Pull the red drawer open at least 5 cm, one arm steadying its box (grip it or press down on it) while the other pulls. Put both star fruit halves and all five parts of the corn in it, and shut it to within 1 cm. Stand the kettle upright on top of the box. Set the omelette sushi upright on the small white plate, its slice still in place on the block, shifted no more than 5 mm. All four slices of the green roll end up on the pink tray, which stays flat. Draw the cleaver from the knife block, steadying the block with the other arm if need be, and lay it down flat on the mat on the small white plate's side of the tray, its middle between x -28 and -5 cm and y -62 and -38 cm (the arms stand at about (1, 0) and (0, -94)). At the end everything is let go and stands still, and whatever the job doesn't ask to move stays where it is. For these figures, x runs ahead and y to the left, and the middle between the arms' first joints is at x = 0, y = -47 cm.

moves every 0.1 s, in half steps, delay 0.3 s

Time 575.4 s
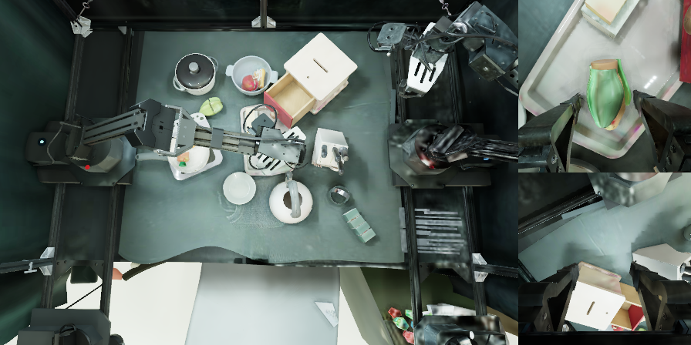C579 R584675339499600500461499408060 L509733311477593528573498569057

hold
hold
hold
hold
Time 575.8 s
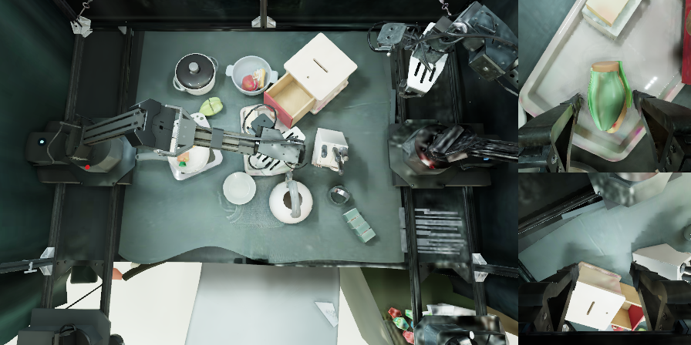C579 R584675339499600500461499408060 L508734311476593528573498568057

L501500499499500499495
L501498499500500500495
L501498499499500499492
L499500499500500500492
L501498499499500499492
L499498499500500500492
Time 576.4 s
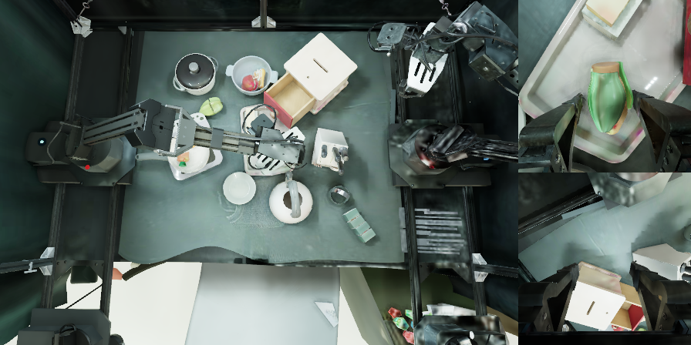C579 R584675339499600500461499408060 L508734311476593528573498568052

L501498499500500500492
L501498499500500500492
L501496499499500499492
L501498499500500500495
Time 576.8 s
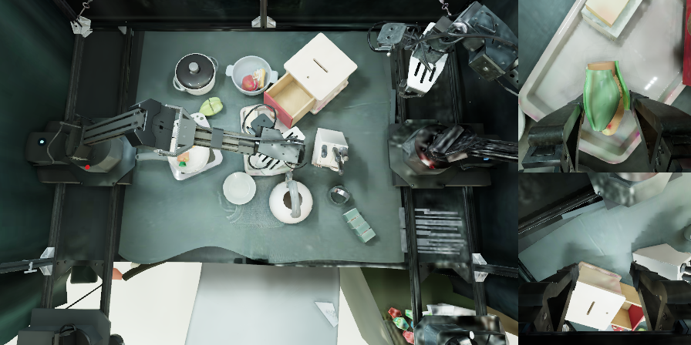C579 R584675339499600500461499408060 L508734312477593528573498568043

L500498500500500500506
L500478500499514499500
L503456500496530496500
L503440500495540493500
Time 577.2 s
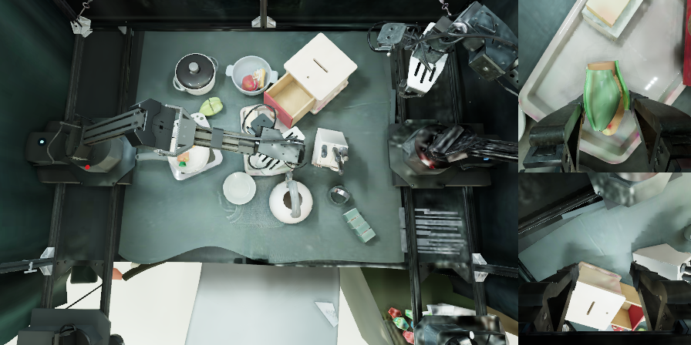C579 R584675339499600500461499408060 L508734312476593528573498568042

L504430498494542492500
L505428497495544490500
L505430497495544490500
L507436501495544490500
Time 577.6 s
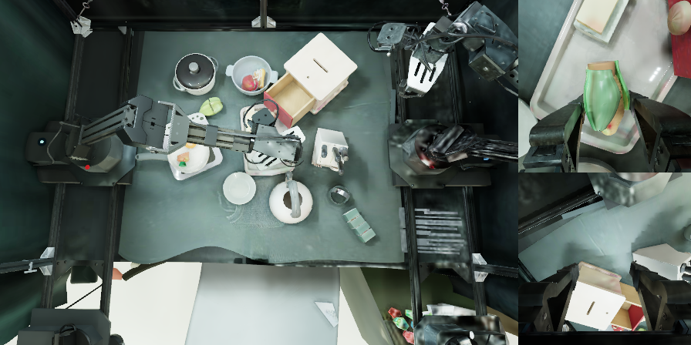C579 R584675339499600500461499408060 L508729312481594528583500555042

L507440507495544490500
L509442514497544492500
L511444523497542492500
L512452535495540493500
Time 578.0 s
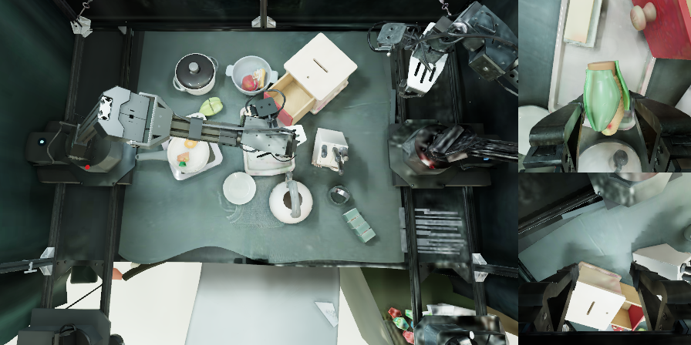C579 R584675339499600500461499408060 L508719312493596528595498531042

L514454539494540492500
L515460546495540490500
L517462550495540490500
L520464555495542490500
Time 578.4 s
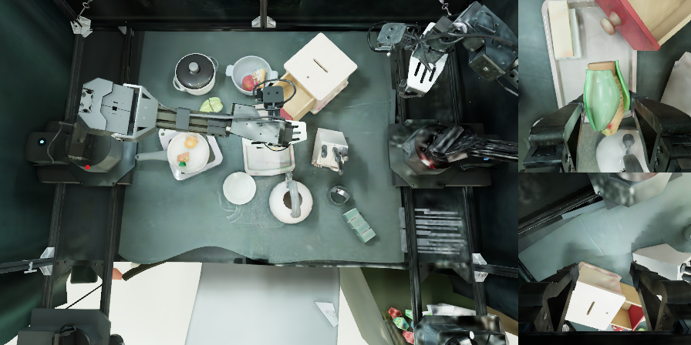C579 R584675339499600500461499408060 L509711315502597526600497504042

L522466562494542492500
L525466565495540490500
L529462563495540488500
L527470556495540488500
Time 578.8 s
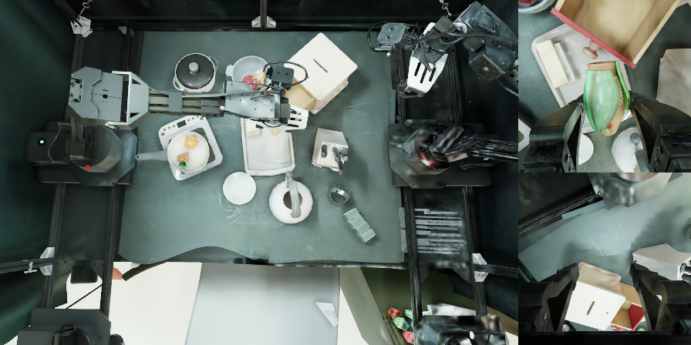C579 R584675339499600500461499408060 L511707324511597520597494478042

L527478551494540489500
L523484531495526490500
L521492527497526492500
L520504523495530493500
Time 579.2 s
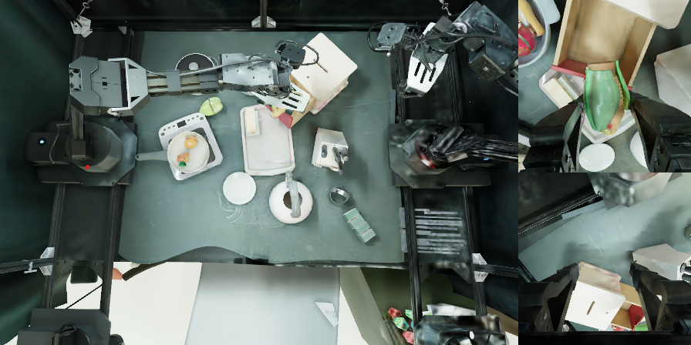C579 R584675339499600500461499408060 L514703334518598513588490454042

L518504522497524495500
L516508525497518495500
L515508522500514494500
L517506520500514494500
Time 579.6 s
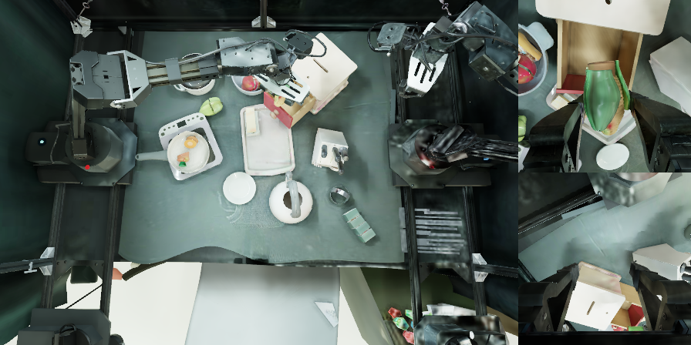C579 R584675339499600500461499408060 L516702339523597507578486439042

L517506517498514496500
L517506517498512496500
L514506518498512496500
L512504516500510494500
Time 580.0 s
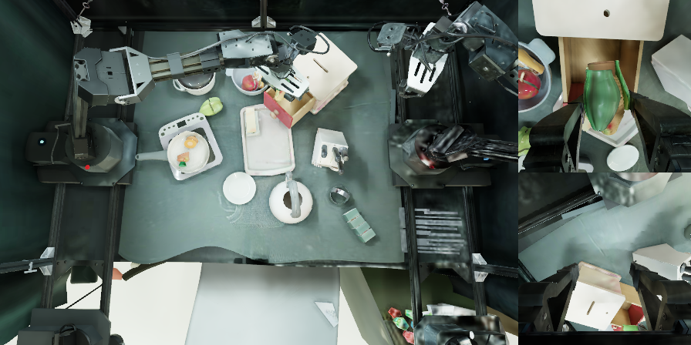C579 R584675339499600500461499408060 L517703342524597503572484432042

L511502512500506497500
L510502506
L510500504
L509500502
